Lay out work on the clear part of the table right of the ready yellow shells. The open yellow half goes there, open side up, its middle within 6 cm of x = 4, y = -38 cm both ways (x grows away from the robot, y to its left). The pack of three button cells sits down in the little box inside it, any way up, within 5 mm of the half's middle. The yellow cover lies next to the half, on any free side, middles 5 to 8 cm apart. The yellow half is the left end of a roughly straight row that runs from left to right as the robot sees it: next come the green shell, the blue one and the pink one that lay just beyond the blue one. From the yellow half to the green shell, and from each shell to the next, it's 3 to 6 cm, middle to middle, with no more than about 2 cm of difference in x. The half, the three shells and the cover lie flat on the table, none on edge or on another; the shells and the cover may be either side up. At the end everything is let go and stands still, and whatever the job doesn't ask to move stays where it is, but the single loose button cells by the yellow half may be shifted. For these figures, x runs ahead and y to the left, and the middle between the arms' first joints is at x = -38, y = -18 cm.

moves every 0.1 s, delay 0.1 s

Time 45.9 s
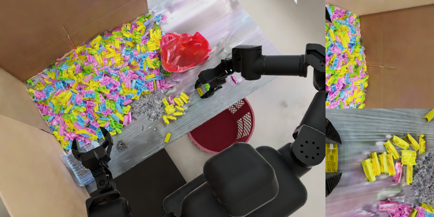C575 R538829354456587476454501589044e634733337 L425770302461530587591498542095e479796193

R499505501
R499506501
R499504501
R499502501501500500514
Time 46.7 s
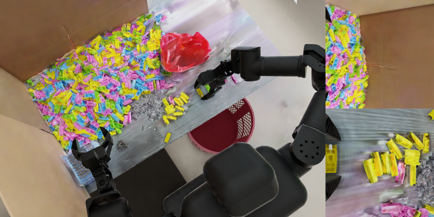C575 R538832354456587477454501589054e633734338 L425770302461530587591498542095e479796193

R499499501
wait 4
R500493500
R500486500
R495474495501505498500
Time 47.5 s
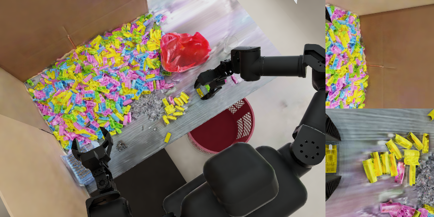C575 R538830354456587477454500589054e633734338 L425770302461530587591498542095e479796193

R491468489502509495500
R482474478503510495500
R478486472503511494500
R482494472502508495500
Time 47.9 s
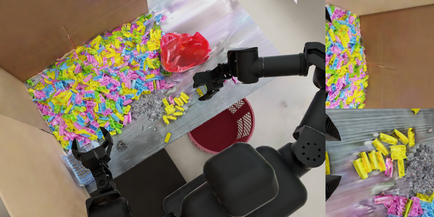C575 R534821349460591486468500595054e631730339 L425770302461530587591498542095e479796193

R481496475502508495500e474509509
R481500472501511493500e465515510
R480499472500508495500
R481499476500508494500
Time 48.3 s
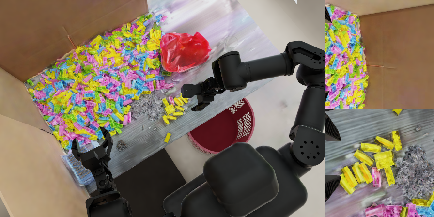C575 R527820338467594494482500598054e619733343 L425770302461530587591498542095e479796193

R480500475500511493500
R481500476500509495500
R483501478500510494500
R481502474500512492500
